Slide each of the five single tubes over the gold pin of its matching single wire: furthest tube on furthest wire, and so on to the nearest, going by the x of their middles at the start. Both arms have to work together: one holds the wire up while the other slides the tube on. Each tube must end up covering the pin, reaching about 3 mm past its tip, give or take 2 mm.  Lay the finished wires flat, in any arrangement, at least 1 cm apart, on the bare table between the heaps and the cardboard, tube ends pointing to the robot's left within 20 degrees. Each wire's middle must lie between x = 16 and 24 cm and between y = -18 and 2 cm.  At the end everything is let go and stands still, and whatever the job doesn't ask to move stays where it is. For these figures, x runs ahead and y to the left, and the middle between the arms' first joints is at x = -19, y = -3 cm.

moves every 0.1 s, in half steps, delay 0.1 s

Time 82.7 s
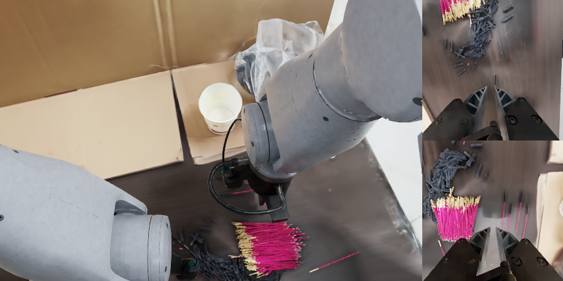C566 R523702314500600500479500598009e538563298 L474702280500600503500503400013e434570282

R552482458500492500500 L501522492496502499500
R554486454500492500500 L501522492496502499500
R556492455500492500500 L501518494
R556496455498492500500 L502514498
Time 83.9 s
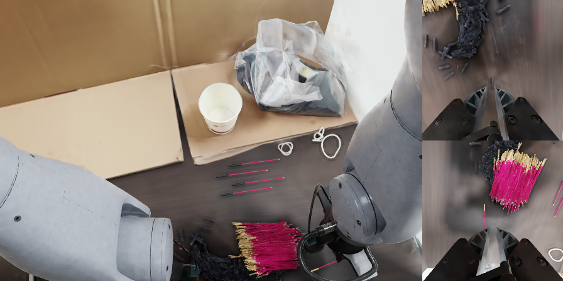C566 R549703293500600500464499593009e546560298 L474707278500600500499500400013e436574284

R515512484
R512510486
R510506491498498498500
R505508493
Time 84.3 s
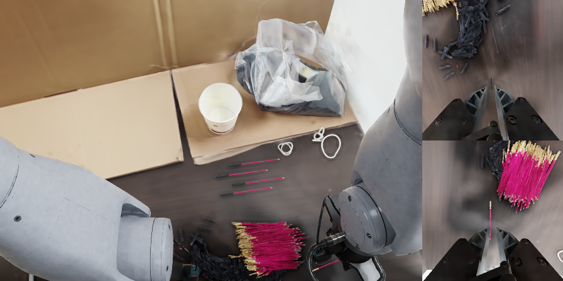C566 R551705291500600500463500593009e546563299 L474707278500600500499500400013e436575284

R505512497
R505514497
R504512499
R504506499
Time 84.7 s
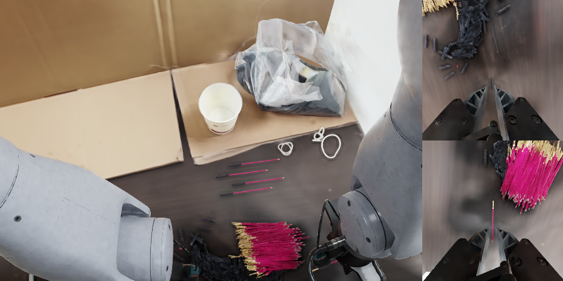C566 R552707290500600500462500593009e546565300 L474707278500600500499500400013e436575284

hold
hold
hold
R502506500 L500506498
R502512500 L500512498
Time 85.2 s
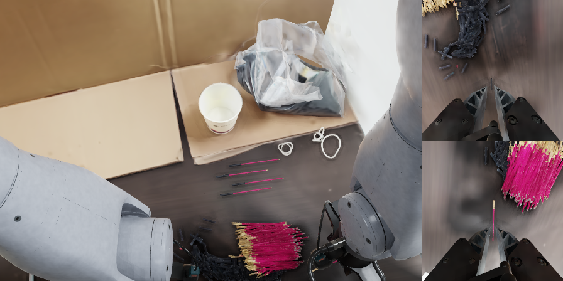C566 R552707290500600500462500593009e546566300 L474707278500600501499501400013e436575284

R500516500 L501514496
R500510500 L500510498
R498508500 L500510498
R498512502 L500512500
